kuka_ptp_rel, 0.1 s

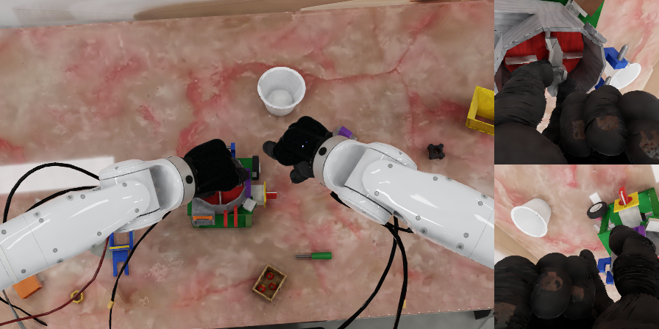R joints -22 -27 6 -117 -32 5 30, 442 -129 216, -12 24 -96, -92 -38 2, 32, tips 9 -123 200, 6 -170 199, 8 -122 129, 21 -120 123, 32 -118 111. L joints 24 -50 0 -101 49 -10 -19, 439 -3 163, -8 -10 -99, 67 -75 2, 20, tips -5 125 187, -7 162 189, -1 122 126, 9 123 120, 18 125 100. Camera 79 -20 1214, 34 -3 -94, -9 -100 0

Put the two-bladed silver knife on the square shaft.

R: GRIP(35.3)
L: PTP_REL {A1 0.07, A2 -0.02, A3 0.07, A4 0.20, A5 0.08, A6 -0.03, A7 0.24}
L: GRIP(11.7)
